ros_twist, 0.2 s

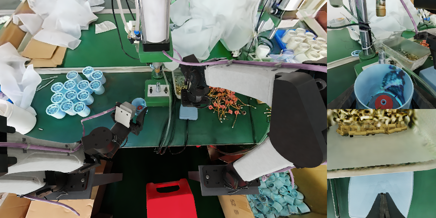R 290 -191 57, 7 -1 -100, -1 -100 1, 0. L 240 23 148, 86 -49 -12, -50 -87 -2, 51. Camera 21 -61 604, 42 -2 -91, -2 -100 1

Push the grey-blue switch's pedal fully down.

right_twist: {linear: {x: 0.000, y: 0.000, z: 0.000}, angular: {x: 0.00, y: 0.00, z: 0.00}}
right_gripper: {position: 0.000}
left_twist: {linear: {x: 0.000, y: -0.004, z: -0.003}, angular: {x: 0.00, y: -0.01, z: 0.02}}
left_gripper: {position: 0.040}
